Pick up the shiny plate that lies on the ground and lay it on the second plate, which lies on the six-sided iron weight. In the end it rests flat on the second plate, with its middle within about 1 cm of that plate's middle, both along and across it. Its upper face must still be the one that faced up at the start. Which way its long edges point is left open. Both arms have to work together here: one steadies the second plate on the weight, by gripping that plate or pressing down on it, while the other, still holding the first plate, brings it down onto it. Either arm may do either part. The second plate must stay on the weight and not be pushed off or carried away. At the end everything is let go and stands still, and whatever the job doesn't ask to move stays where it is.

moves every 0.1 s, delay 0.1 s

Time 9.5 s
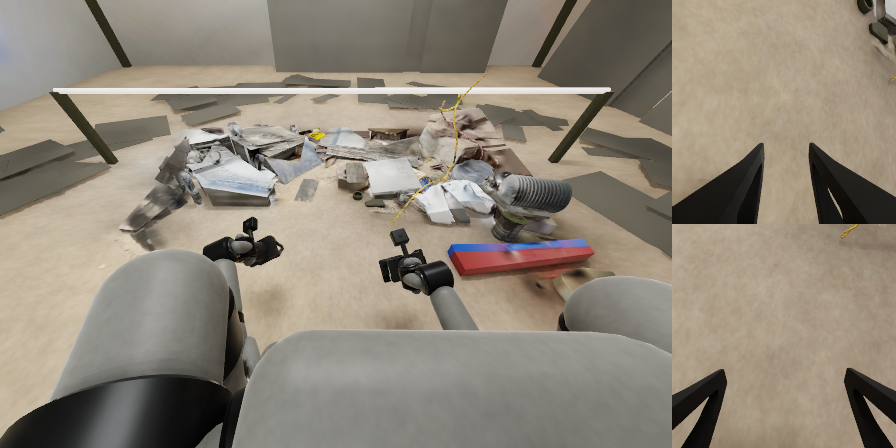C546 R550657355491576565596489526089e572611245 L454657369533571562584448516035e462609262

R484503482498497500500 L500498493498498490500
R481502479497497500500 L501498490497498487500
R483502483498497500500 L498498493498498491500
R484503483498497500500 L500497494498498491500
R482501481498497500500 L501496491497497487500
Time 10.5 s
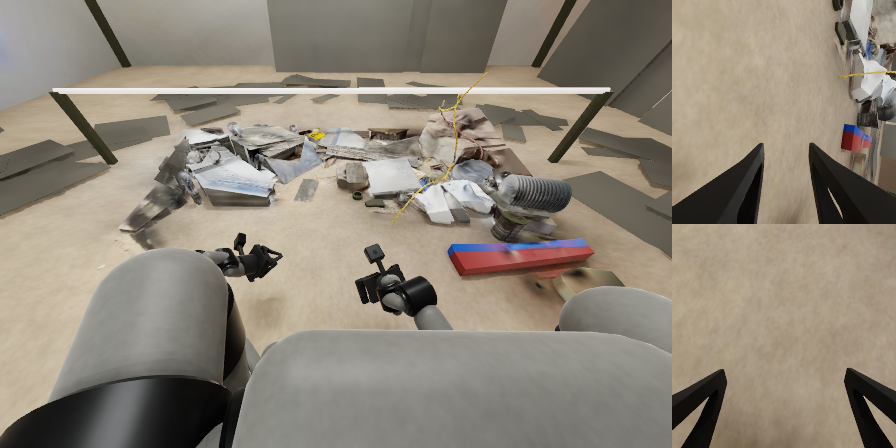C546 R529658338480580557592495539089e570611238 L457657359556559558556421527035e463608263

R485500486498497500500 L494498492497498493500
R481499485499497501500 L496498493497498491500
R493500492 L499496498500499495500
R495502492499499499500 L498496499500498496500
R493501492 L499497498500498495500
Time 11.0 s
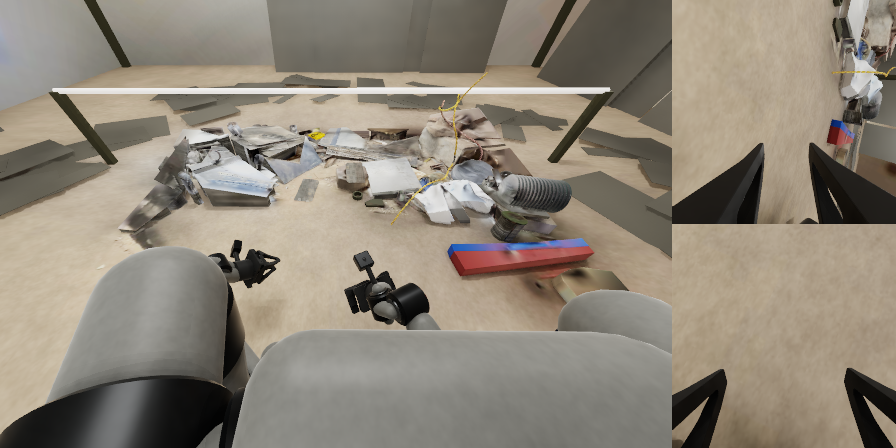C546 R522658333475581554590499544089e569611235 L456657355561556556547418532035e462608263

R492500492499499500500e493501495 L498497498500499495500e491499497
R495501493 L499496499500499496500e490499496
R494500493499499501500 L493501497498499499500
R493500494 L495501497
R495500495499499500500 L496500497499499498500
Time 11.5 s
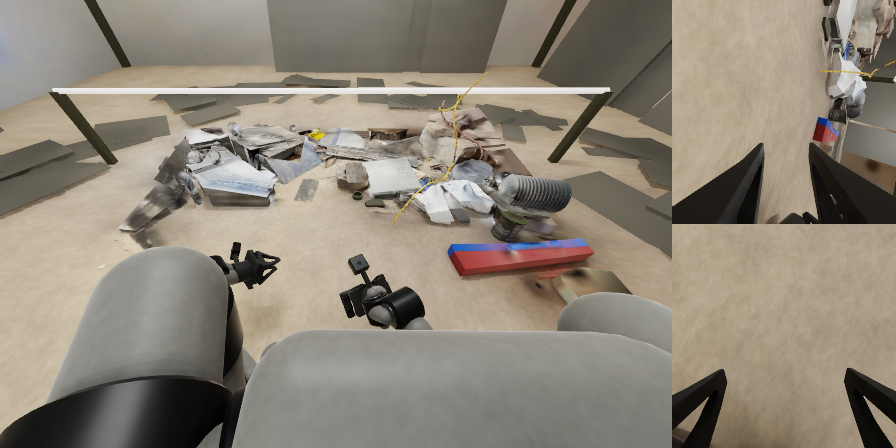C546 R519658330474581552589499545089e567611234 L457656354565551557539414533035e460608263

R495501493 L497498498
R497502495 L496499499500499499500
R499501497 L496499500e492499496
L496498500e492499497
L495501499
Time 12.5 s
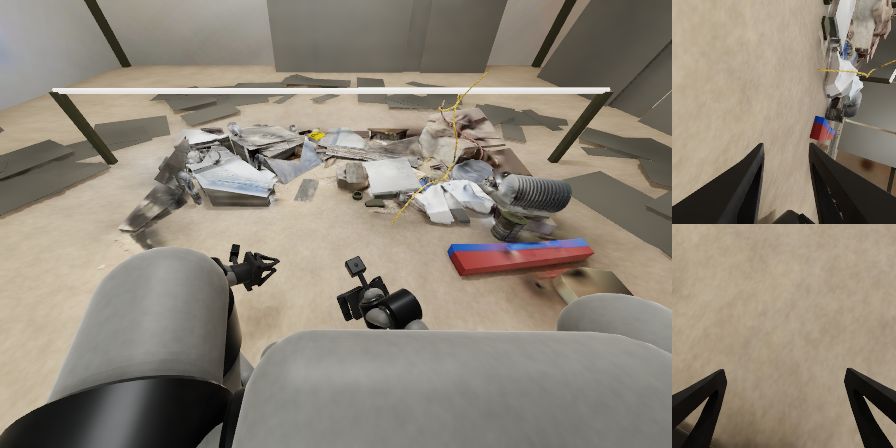C546 R517658328473582551589500546089e567611233 L456656353566550557536413534035e458607262

hold
B505501500
B510502500
B514503500
B518505500
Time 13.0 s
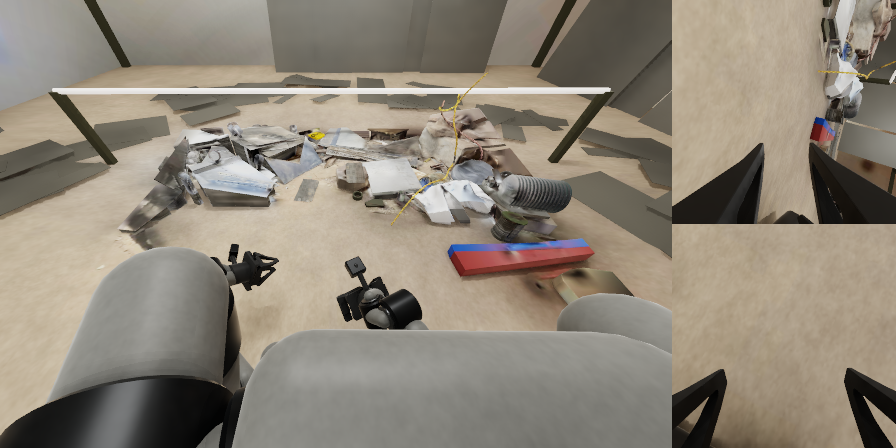C547 R513658328474582551589500546089e563612234 L452656354565550557537413534035e454608263

B519505500
B519506500
B519506500
B519506500
B519506500
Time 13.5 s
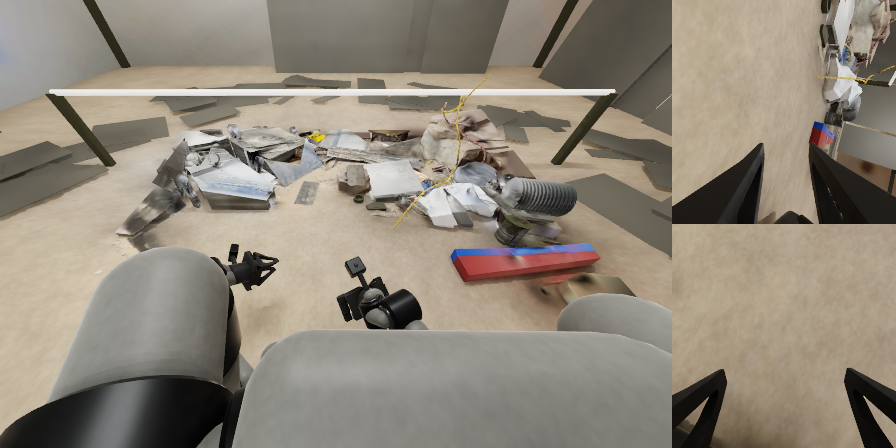C546 R515657326474582551589500545089e564610231 L454654353566550556537413534035e456606261

B519505500
B519505500
B519505500
B519506500
B519506500
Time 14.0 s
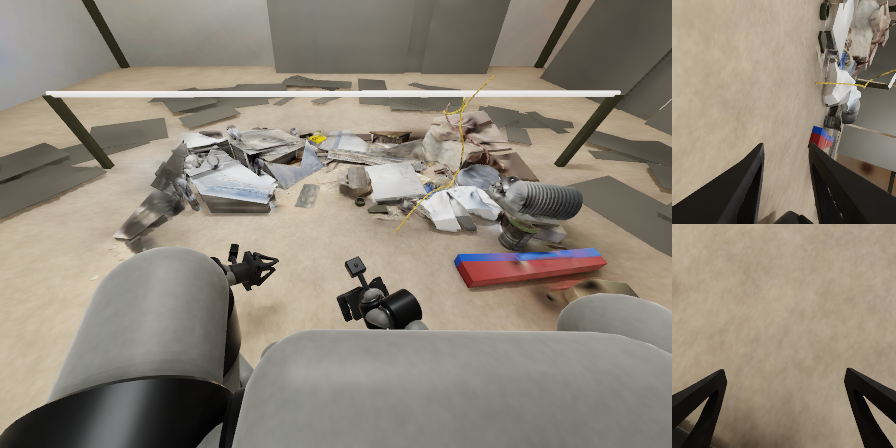C546 R513657330475582552590500544089e561610234 L453654357567550555537413533035e453606265

B519506500
B519506500
B518506500
B518506500
B518505500
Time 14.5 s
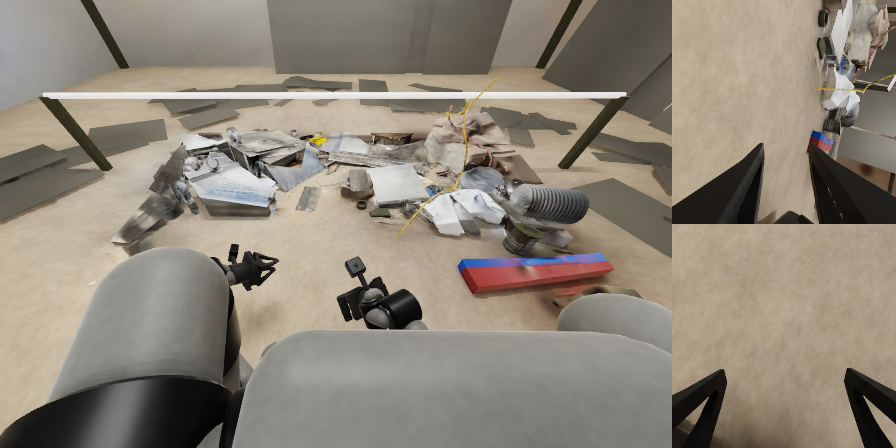C546 R515656327474582551589500545089e564609232 L454653354566550556537413534035e455605262

B519505500
B519505500
B519506500
B519506500
B519506500
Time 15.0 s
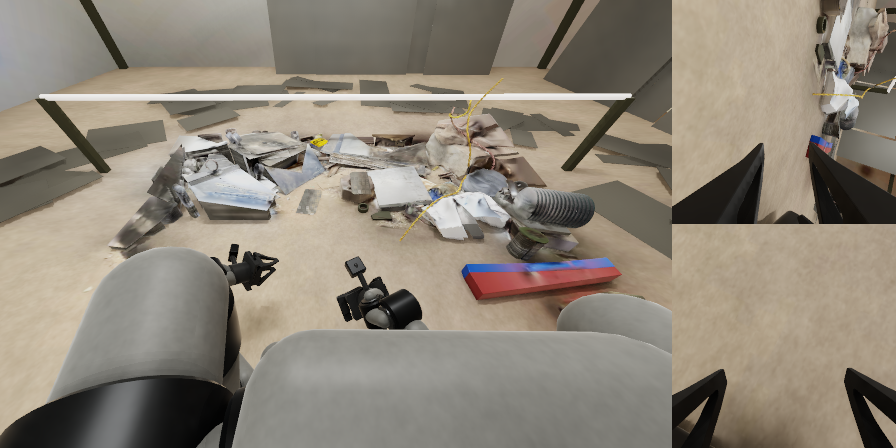C546 R513654322473582551589500546089e563607228 L452651348565550557536413534035e454603257

B519506500
B519505500
B519505500
B519505500
B519506500
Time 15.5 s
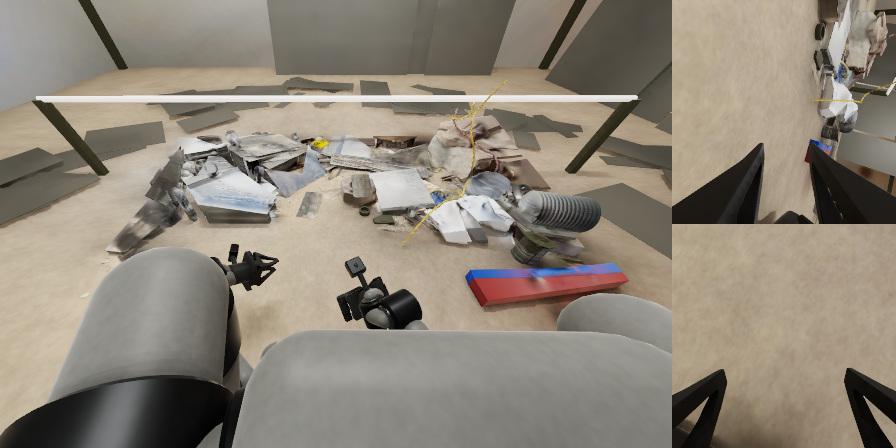C545 R514656329474582551589500545089e563610234 L453654356566550556537413534035e455606264

B519506500
B519506500
B519506500
B519506500
B519505500
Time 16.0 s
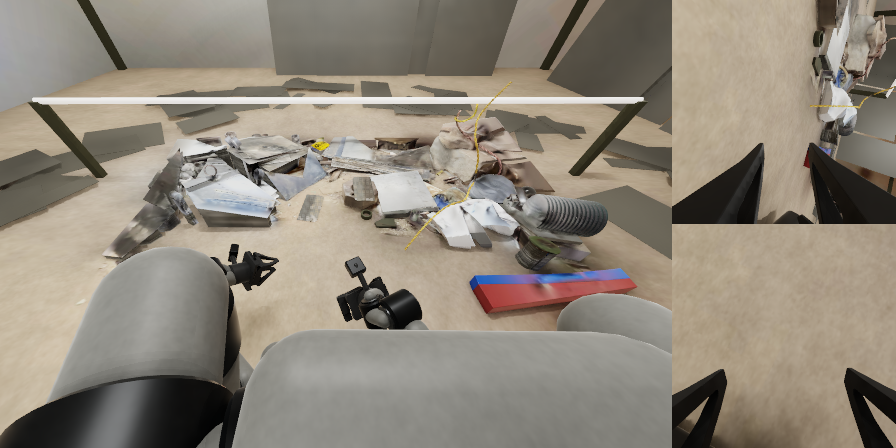C546 R517654325474582551589500546089e566607230 L456651352566550556537413534035e457603260

B519505500
B518505500
B518506500
B518506500
B519506500
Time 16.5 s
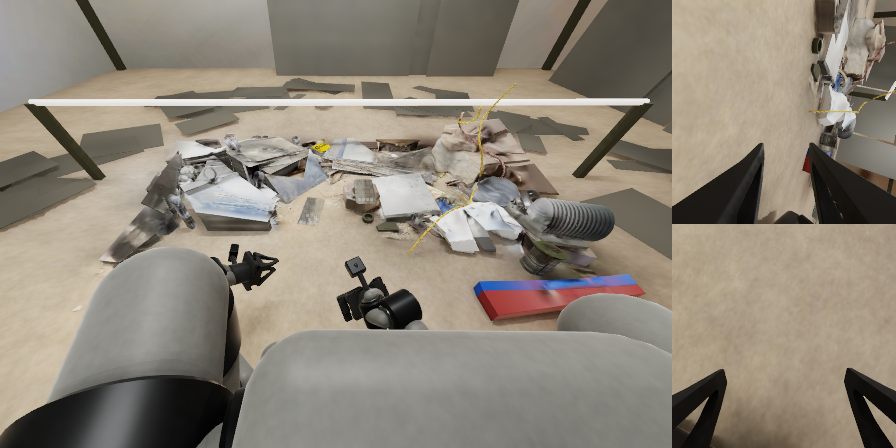C546 R516656327474582551589500546089e565609232 L455653353566550557537413534035e457605262

B519506500
B519505500
B519505500
B519505500
B519506500
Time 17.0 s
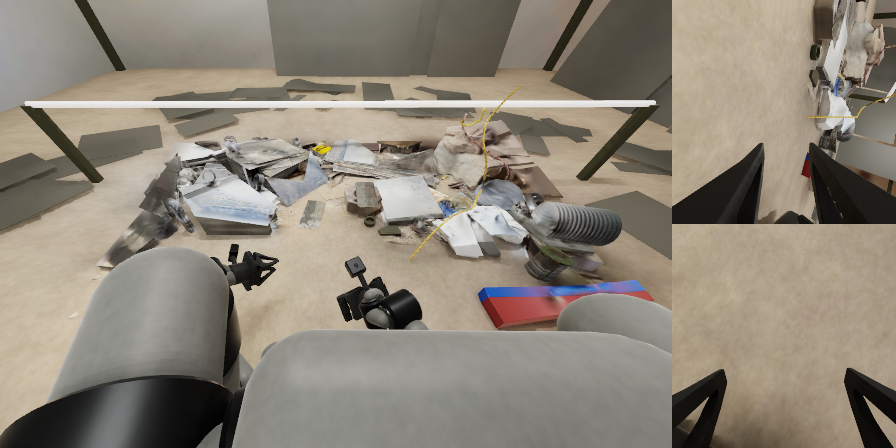C546 R516657327474582551589500546089e566610232 L455654353565550557537413534035e457606262

B519506500
B519506500
B519506500
B519506500
B519506500
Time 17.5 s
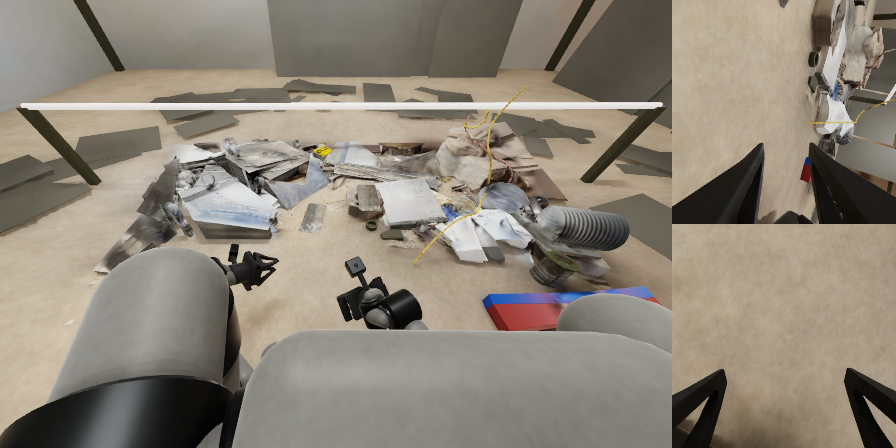C546 R512655332474582551589500545089e561608237 L451652359566550556537413534035e452604267

B519505500
B519505500
B519505500
B519506500
B519506500
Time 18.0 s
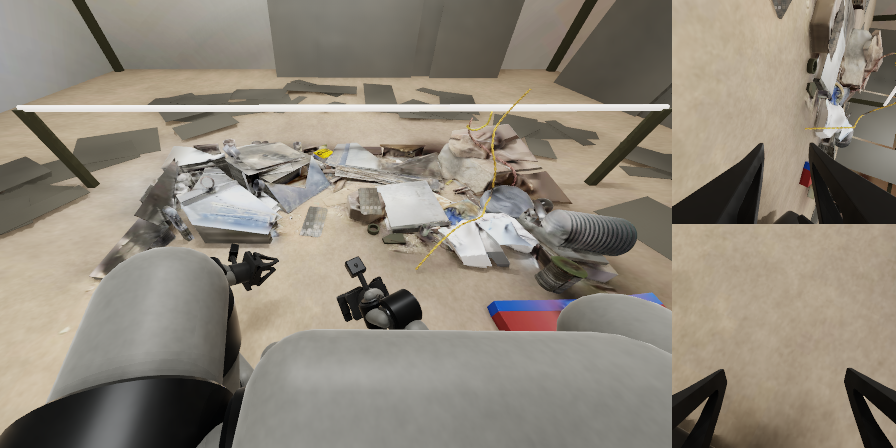C546 R514654327475582552590500544089e562607231 L454651354566550556537413533035e454603263

B519506500
B518506500
B518505500
B518505500
B519505500
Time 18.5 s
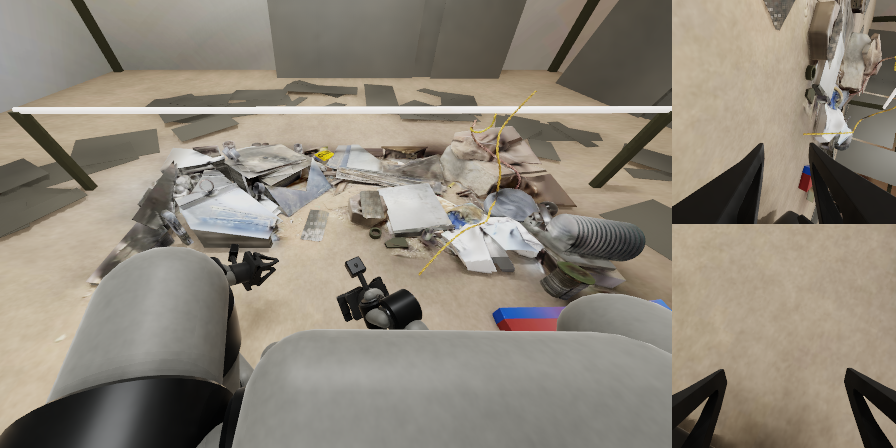C547 R512661326475582552590500545089e561615231 L452659353566550556537413533035e452611262

B519506500
B519506500
B519506500
B519506500
B519506500
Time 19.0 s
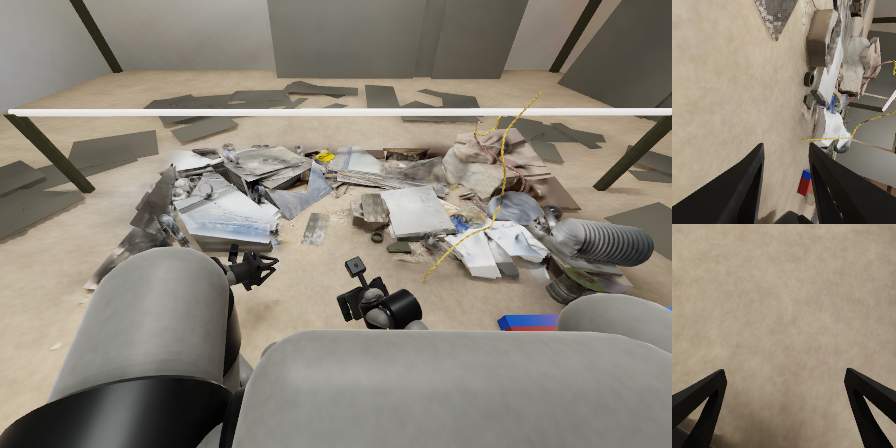C546 R514657328473582551588500547089e564610234 L452655353565550557536413534035e455607262

B519505500
B519505500
B519505500
B519506500
B519506500
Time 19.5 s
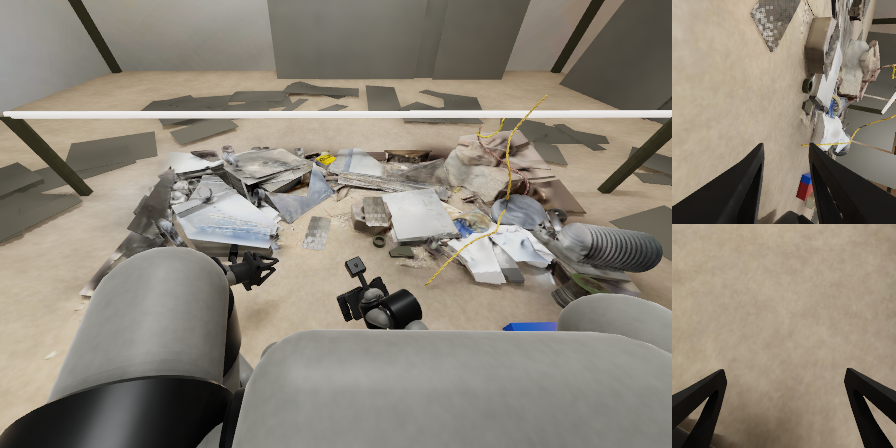C547 R515657326474582551589500546089e564610232 L454654353566550557537413534035e456606261

B519506500
B519506500
B519505500
B519505500
B519505500
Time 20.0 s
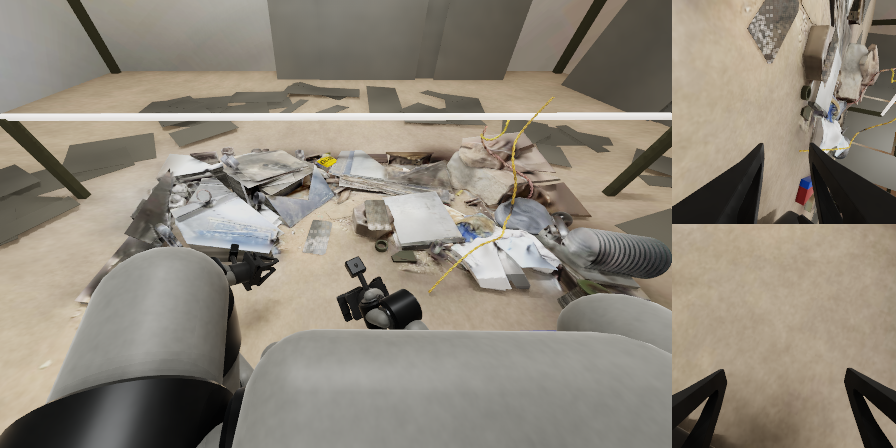C546 R513657327474582551589500545089e562610232 L452654353566550556537413534035e453606262

B518506500
B518506500
B518506500
B519506500
B519506500
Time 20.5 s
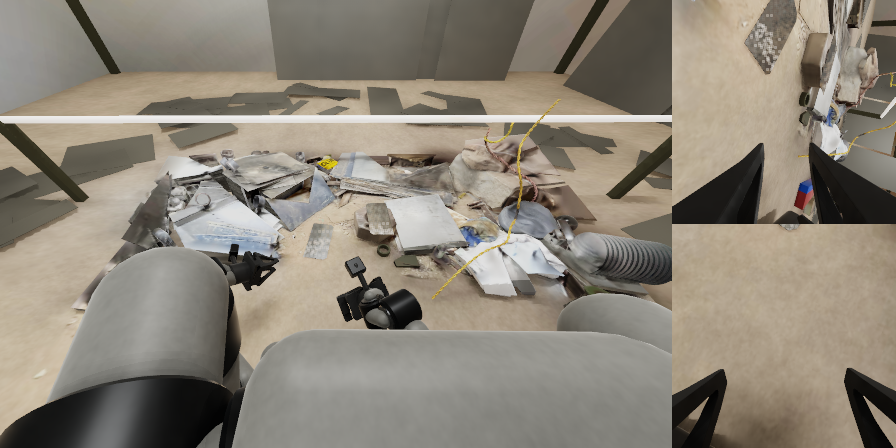C546 R511656326474582551589500545089e561610231 L451654353566550556537413534035e452606261

B519506500
B519505500
B519505500
B519505500
B519506500
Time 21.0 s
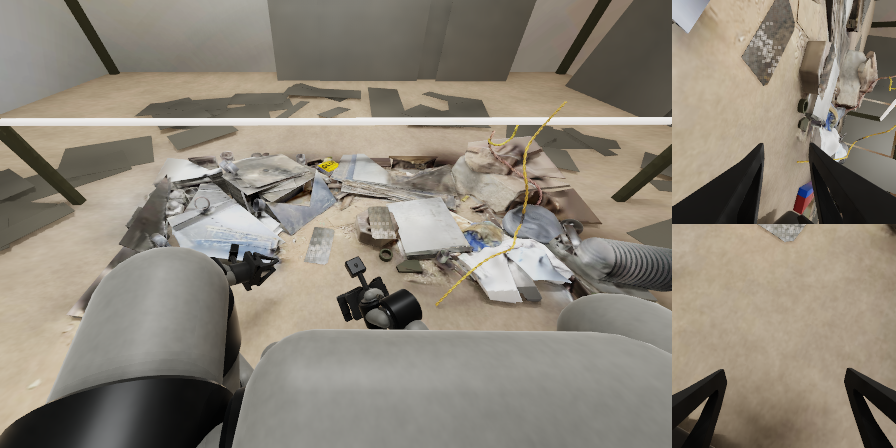C546 R514654327474582551589500546089e564607233 L453651354566550557537413534035e455603262

B519506500
B519506500
B519506500
B519505500
B519505500
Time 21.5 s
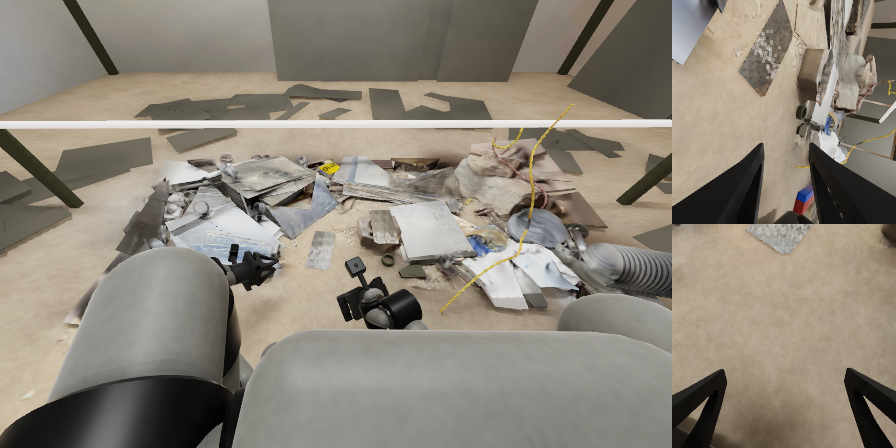C546 R514656329474582551589500546089e565609234 L453654354565550557536413534035e456605263

B519505500
B519506500
B519506500
B519506500
B519506500
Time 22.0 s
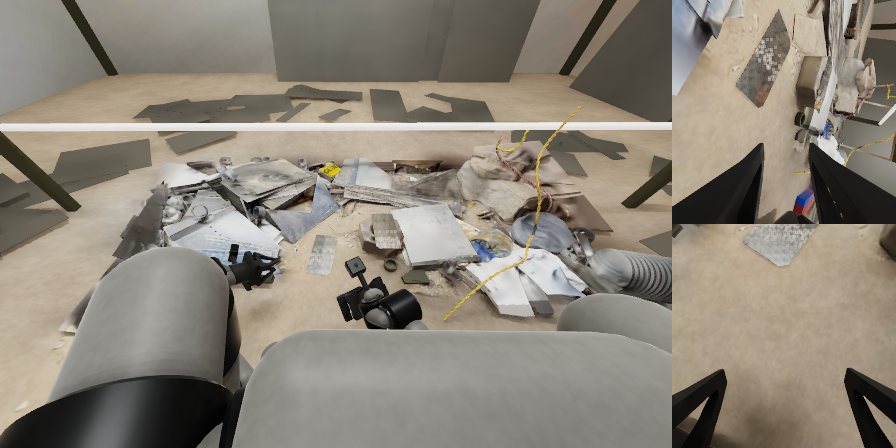C546 R515658327474582551589500546089e565612232 L454656353566550557537413534035e456608261

B518506500
B518506500
B518505500
B519505500
B519505500
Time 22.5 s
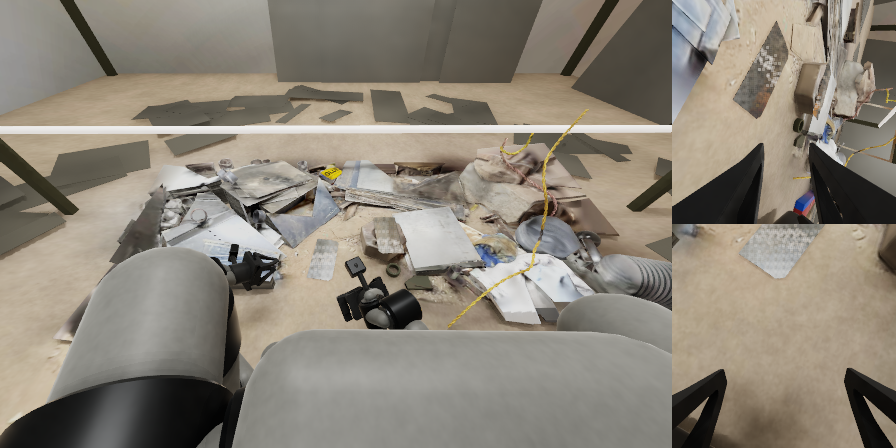C546 R515656326474582551589500546089e565609232 L455653353566550557537413534035e456605261

B519506500
B519506500
B519506500
B519506500
B519505500
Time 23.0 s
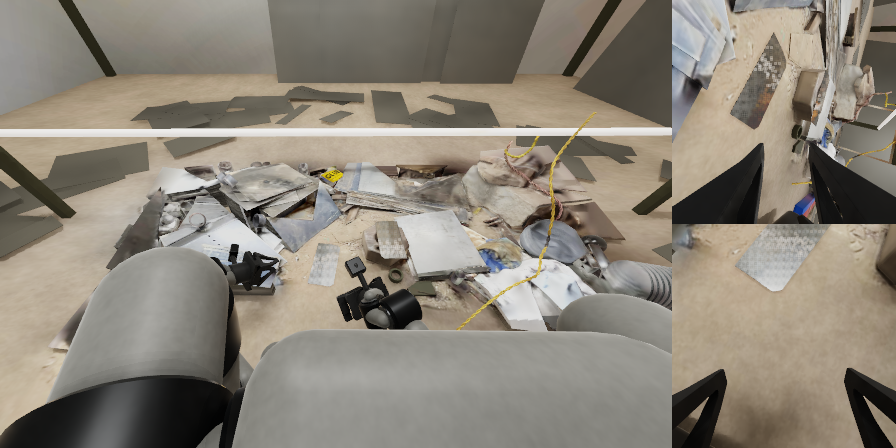C545 R519656326473582551588500547089e570609232 L458653351565550558536413535035e461605259

B519505500
B519505500
B519506500
B519506500
B519506500
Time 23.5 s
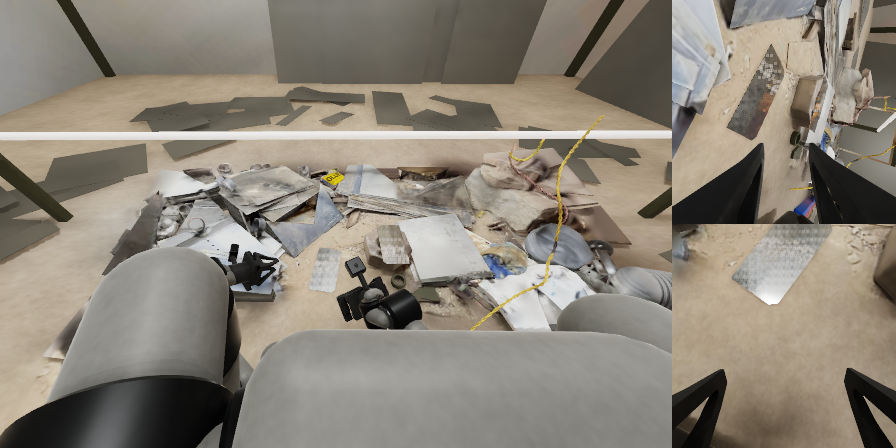C546 R514656329474582551589500546089e564610234 L453654354565550557537413534035e455606263

B519506500
B519506500
B519505500
B519505500
B518505500
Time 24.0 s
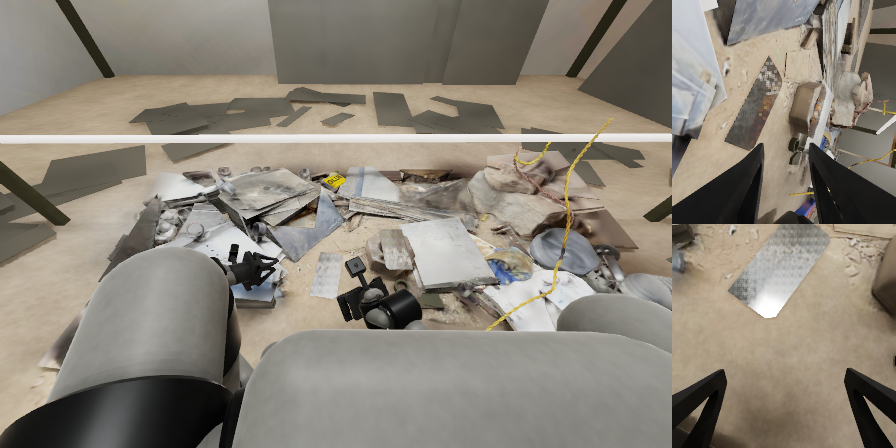C546 R512656329474582551589500546089e562609234 L451653355566550557537413534035e453605263

B518506500
B518506500
B519506500
B519506500
B519505500
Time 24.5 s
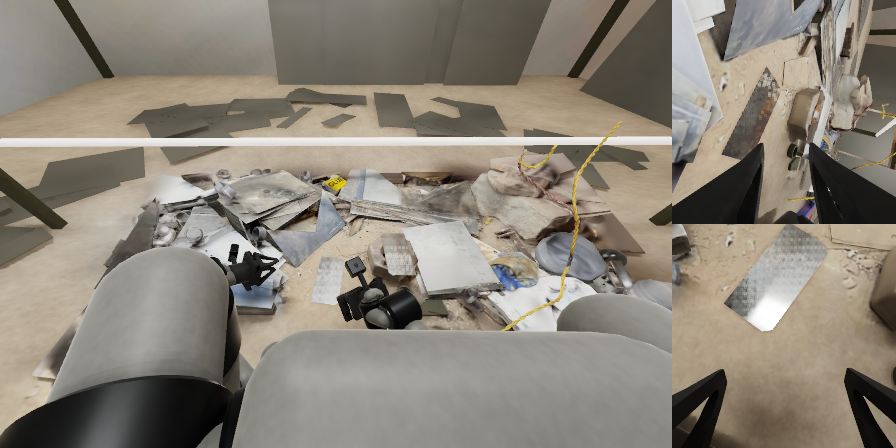C546 R513656330474582551589500546089e562609235 L452653356565550557537413534035e454605264

B519505500
B519505500
B519506500
B519506500
B519506500
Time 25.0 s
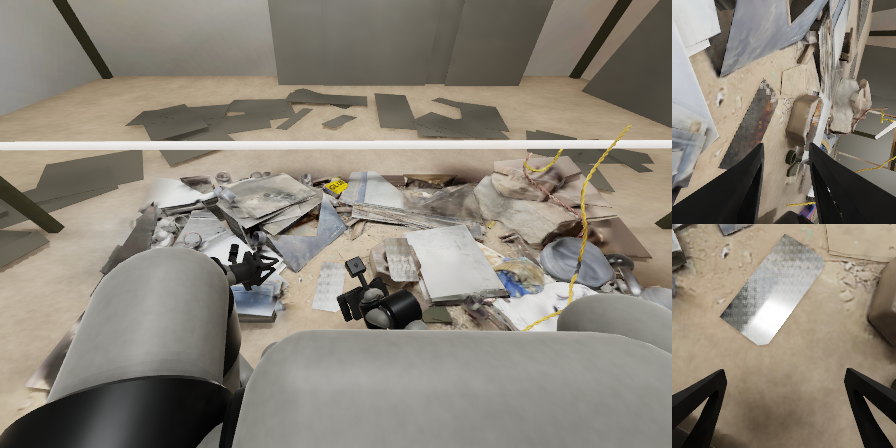C546 R514656328474582551589500546089e564610233 L453654354565550557537413534035e455606262

B519506500
B519506500
B519506500
B519505500
B519505500
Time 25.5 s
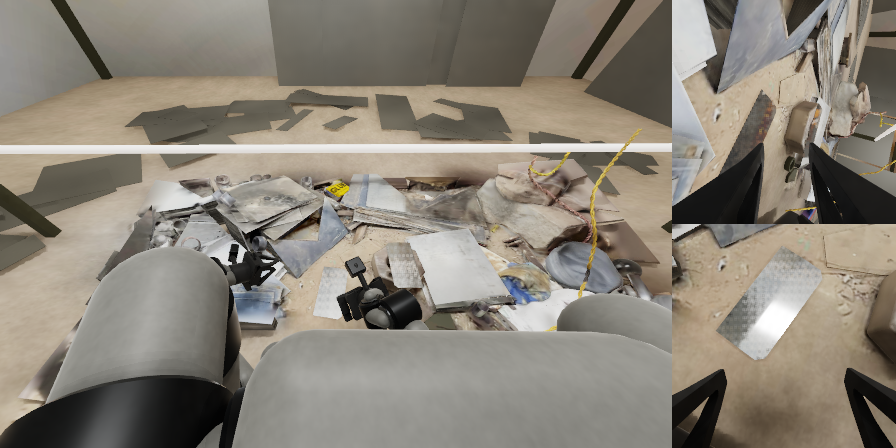C546 R516655328474582551589500546089e565608233 L455652354566550556537413534035e457604263

B519505500
B519506500
B519506500
B518506500
B518506500
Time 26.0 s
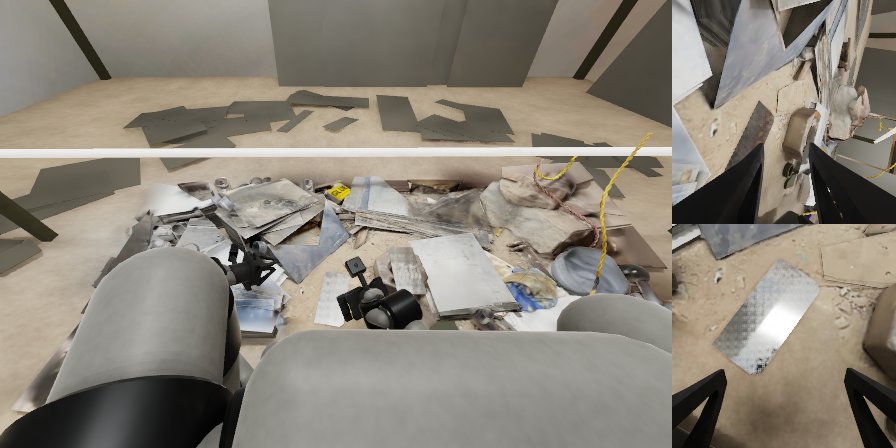C546 R515655327474582551589500546089e565608233 L454652354566550557537413534035e456604262

B514504500
B509503500
B505502500
hold
hold
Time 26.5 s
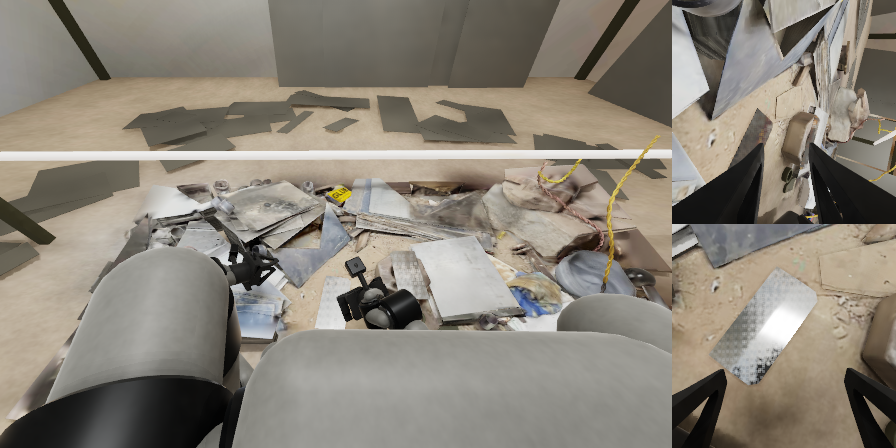C546 R517661324474582552589500545089e566614228 L456658350566550556537413534035e457610259

hold
R500507500e500507501 L500507500e501507501
R500514500e500514501 L500514500e501514501
R500514500e500514501 L500513500e501513501
R500510500e500509501 L501508501e500509501
R500506500e500506501 L501503501e500505501
R499504500e500505501 L501502501e500505501
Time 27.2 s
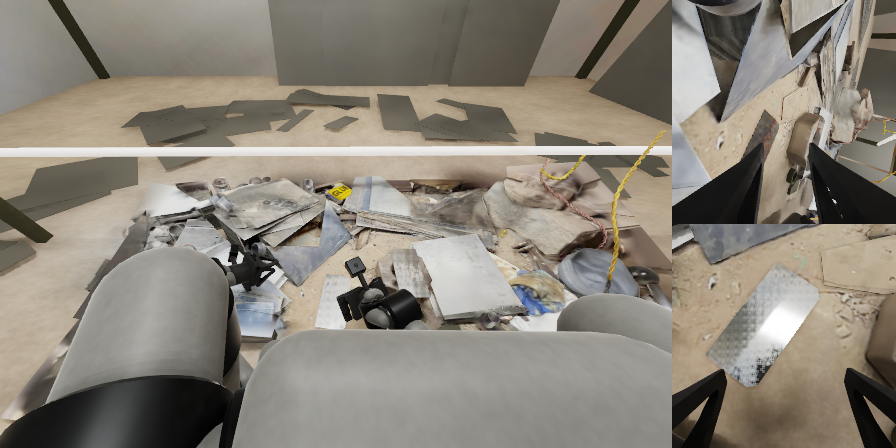C546 R515657326474582551589500545089e564610231 L455655352566551556538414534035e456606261

R499504500e500506501 L500502501e500506501
R500505500e500507501 L500503501e500507501
R500505500e500506501 L500504501e500506501
R500504500e500505501 L500503500e500505501
R500504500e500505501 L500502501e500505501
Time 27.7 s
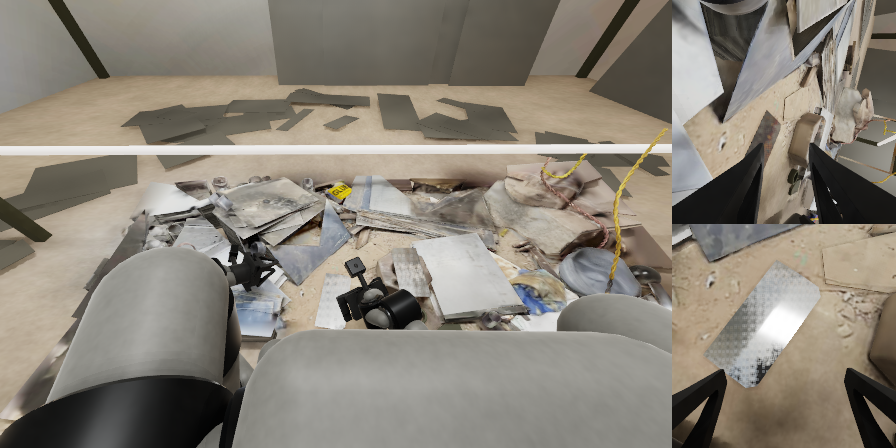C546 R515657326474582551589500545089e564610231 L455655352566551556538414534035e456606261

R500504500e500506501 L501502501e500505501
R500505500e500506501 L501503501e500505501
R500504500e500505501 L500503501e500504501
R500504500e500505501 L500503500e500504501
R500504500e499506501 L500502501e500505501
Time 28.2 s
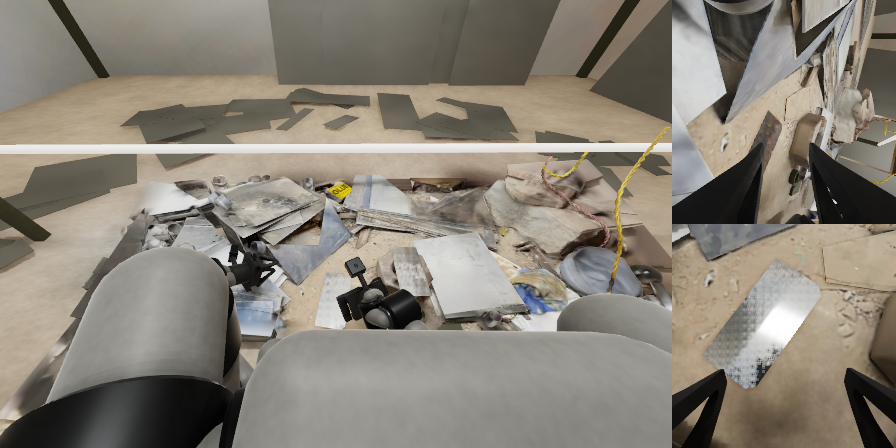C546 R514657328474582551589500545089e563610233 L453655354566551556537414534035e455606263

R500505500e500506501 L500503501e500505501
R499504500e500505501 L500503501e500505501
R500503500e500504501 Le500504501
Re500504501 Le500504501
Re500504501 Le500504500
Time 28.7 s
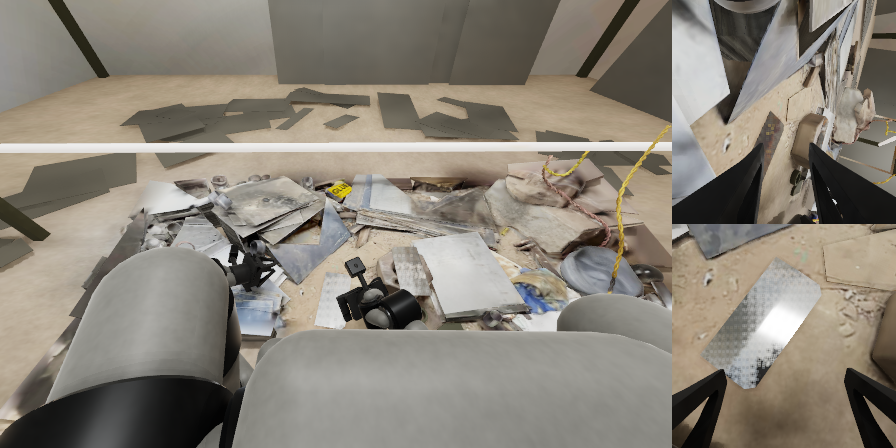C546 R514657328474582551589500545089e563610233 L453655354566551556538414534035e455606263

Re500504501 Le501504500
Re500504501 Le501504501
hold
hold
hold
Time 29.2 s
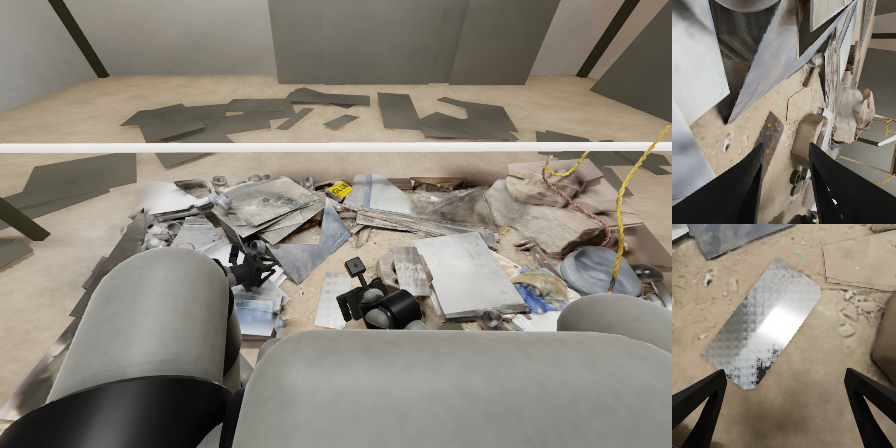C546 R514657328474582552589500545089e563610234 L453655354566550556537414534035e455606263

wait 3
R491507504498498498500
R483514507496496496500 L499501500500502500500
R479513510496495495500 L499501499
R482512512497496494500 L498502498499503501500
R483512511496496494500 L499501499499503501500e483496496
R483513510496496494500 L499502500499503500500e481495496
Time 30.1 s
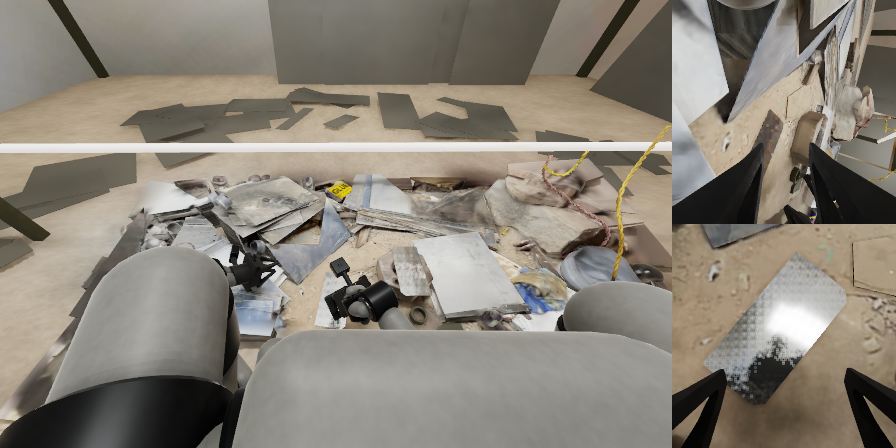C546 R505664331476586544586497552089e558610243 L454655354568550554537413533035e453605263

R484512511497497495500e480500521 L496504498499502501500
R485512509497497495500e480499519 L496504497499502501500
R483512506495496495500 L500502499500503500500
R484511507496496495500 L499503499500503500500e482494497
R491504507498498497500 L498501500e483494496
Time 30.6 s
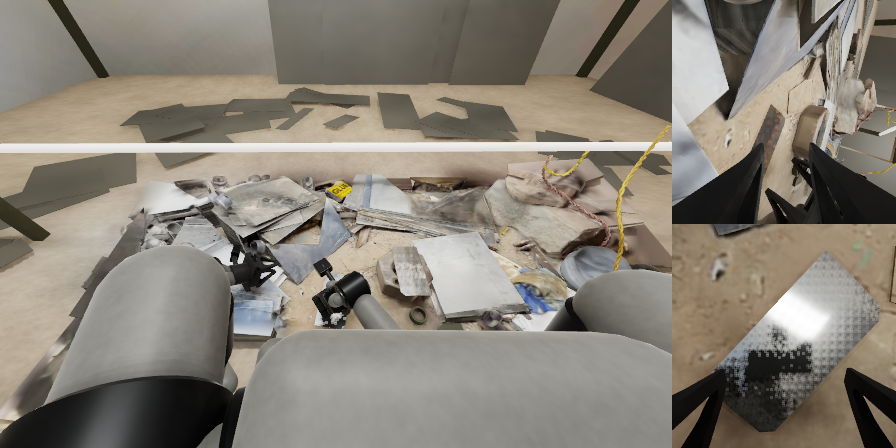C546 R497671335482591536582493557089e550609254 L454655354570550551539413532035e447603262

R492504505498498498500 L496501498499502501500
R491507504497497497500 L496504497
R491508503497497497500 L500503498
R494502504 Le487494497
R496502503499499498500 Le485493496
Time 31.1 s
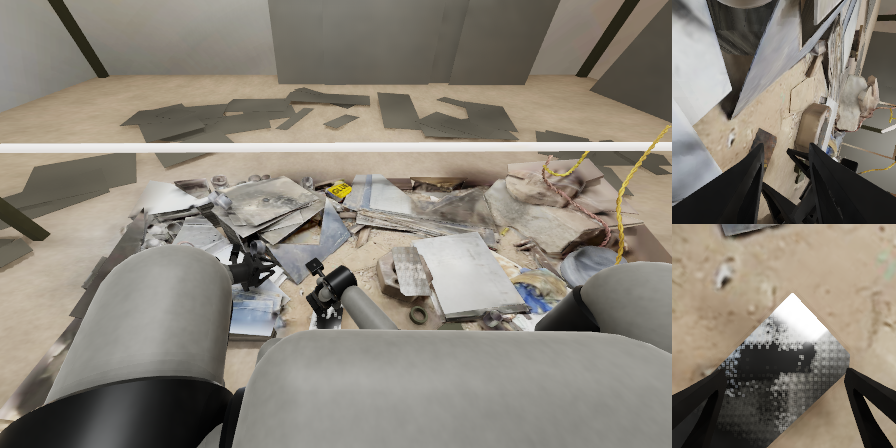C546 R493675337484593532579493561089e546607261 L454655354571550550539414531035e443601262

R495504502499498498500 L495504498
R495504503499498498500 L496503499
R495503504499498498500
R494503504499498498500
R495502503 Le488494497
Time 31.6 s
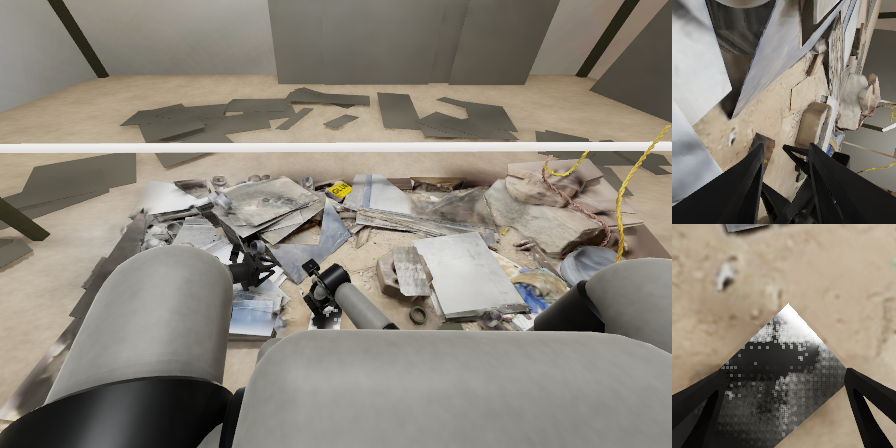C546 R492677338487595529577491563089e543606264 L453656353571551549540414532035e440600261

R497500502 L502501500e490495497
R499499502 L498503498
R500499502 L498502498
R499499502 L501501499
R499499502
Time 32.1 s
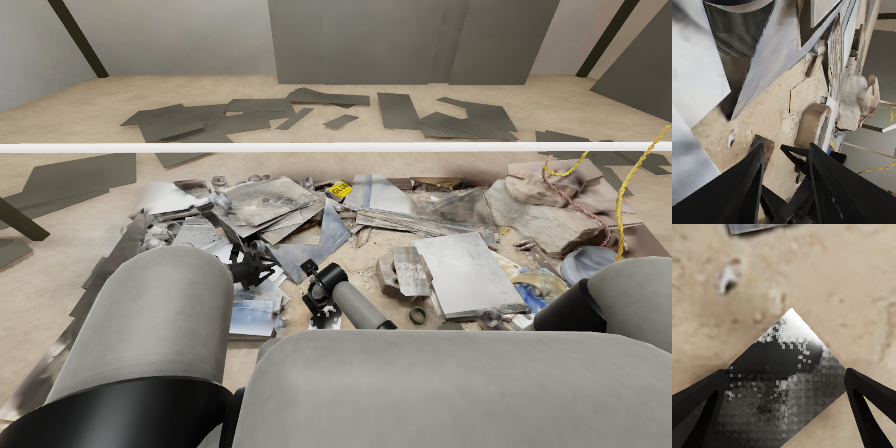C546 R491678338487595529577491563089e542606265 L453656354570551549540414532035e438599260

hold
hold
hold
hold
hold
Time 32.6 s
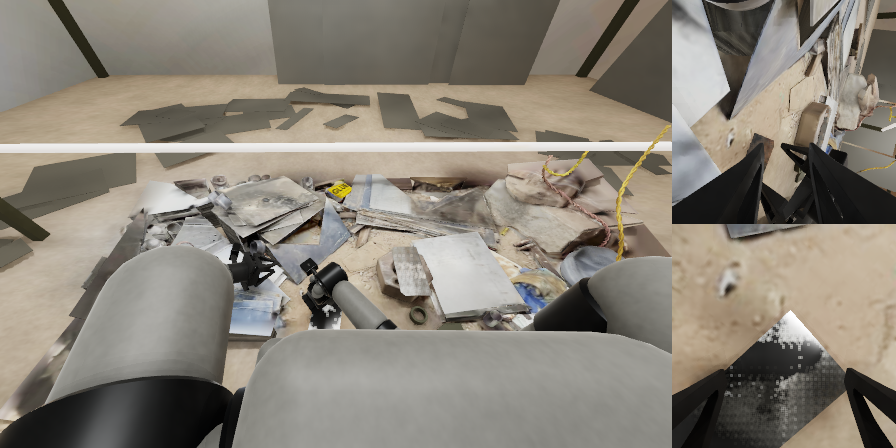C546 R491677338487595529577491563089e542605266 L453655354571551549540414531035e437598260

L503501504 B497504500
L505501509 B493506500
L507500511 B488508500
L507498514 B485510500
L508500512 B483510500
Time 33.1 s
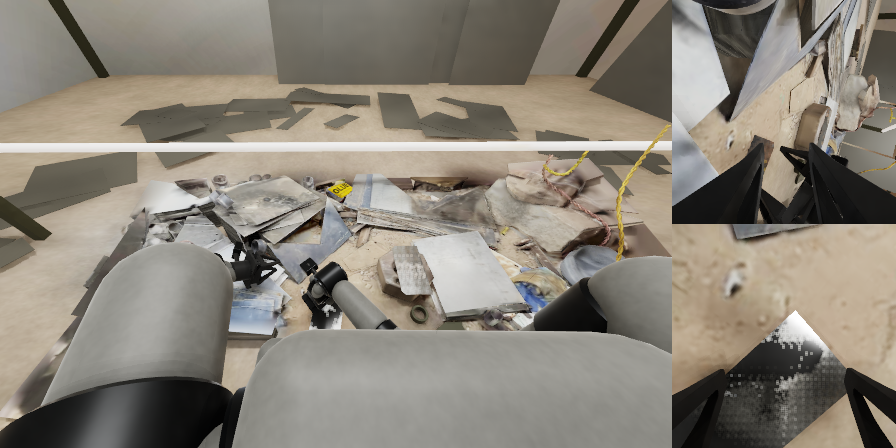C546 R491677334487595529576491564089e544605262 L455655351570551550540414532035e439597257

L508501512 B483511500
L507500513 B483510500
L507499513 B483510500
L506499509 B488508500
L504499504 B492505500
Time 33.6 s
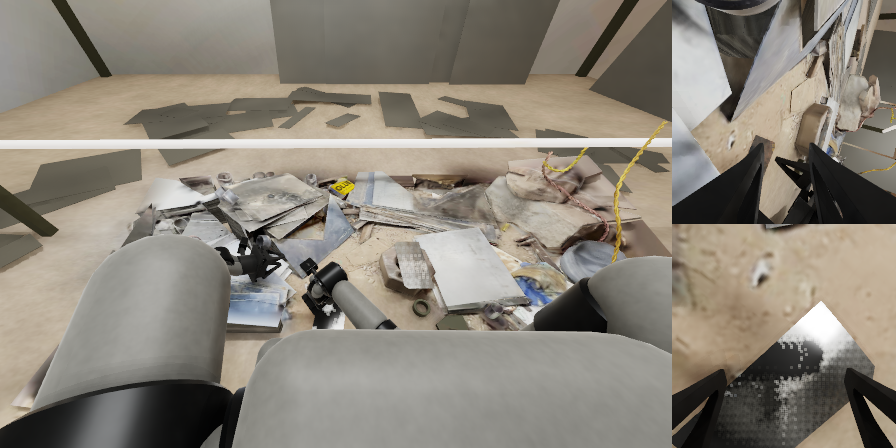C547 R490678335487595529576491565089e544606264 L457657357570551550540414533035e440598263

L502500502 B496503500
L502501501
L502501501
L502500501
hold
R499500495498498499500
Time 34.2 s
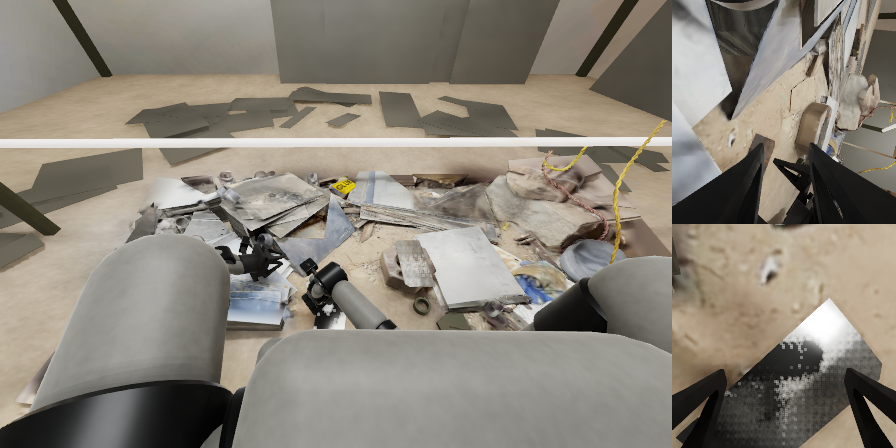C546 R490676335487595529577491563089e542604262 L458655358571551549540414532035e439596264

R498499491497496498500
R498499489497494496500
R500500489497494496500
R499501488497495496500
R499501487497495496500
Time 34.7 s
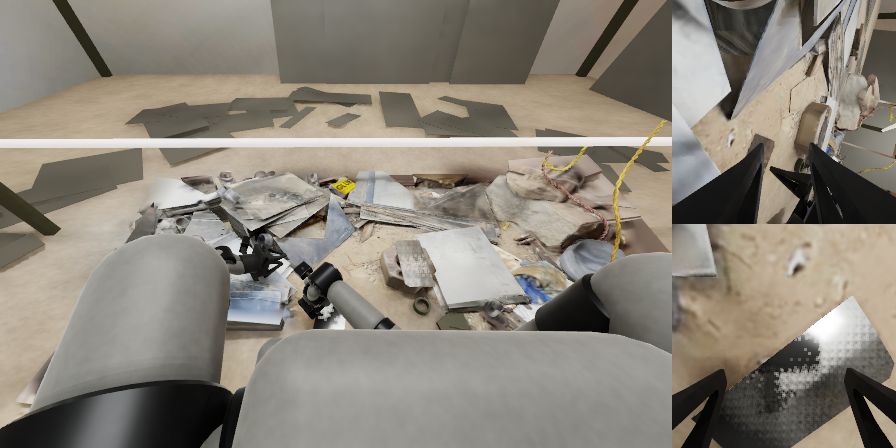C546 R488675331488596525571491570089e542603264 L458655358571551549540414532035e439596264

R498502485497495497500
R498502486497496497500
R499503486497497497500
R498503487498497498500
R498502489499498498500
